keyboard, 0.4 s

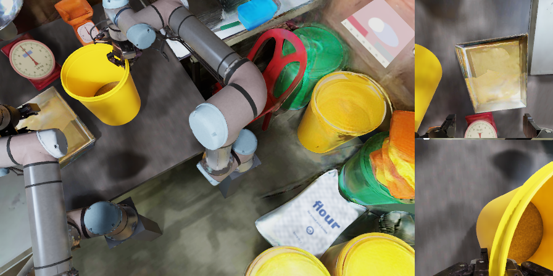R -321 897 673, -15 99 -8, -90 -16 -41, 12. L -620 814 404, -24 88 41, -86 1 -51, 87. Camera 2023, 0 93 38, 100 0 0

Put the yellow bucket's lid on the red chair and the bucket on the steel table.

R> d1 w1 x12
